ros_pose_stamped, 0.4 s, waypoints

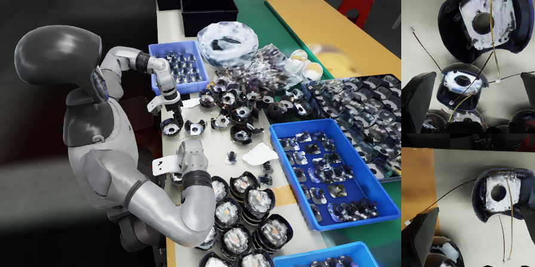R 157 -69 79, -16 17 -97, 17 98 14, 80. L 216 181 74, 14 -12 -98, 6 99 -11, 80. Camera 105 -407 697, 21 61 -77, 94 -33 0
right_pose: {position: {x: 0.1566, y: -0.0690, z: 0.0785}, orientation: {x: -0.077, y: -0.990, z: -0.079, w: 0.087}}
right_gripper: {position: 0.0801}
left_pose: {position: {x: 0.2164, y: 0.1808, z: 0.0739}, orientation: {x: 0.024, y: 0.996, z: -0.056, w: 0.071}}
left_gripper: {position: 0.0805}

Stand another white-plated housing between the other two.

right_pose: {position: {x: 0.1566, y: -0.0690, z: 0.0785}, orientation: {x: -0.077, y: -0.990, z: -0.078, w: 0.087}}
right_gripper: {position: 0.0812}
left_pose: {position: {x: 0.2327, y: 0.1692, z: 0.0756}, orientation: {x: 0.128, y: 0.987, z: -0.012, w: 0.100}}
left_gripper: {position: 0.0809}
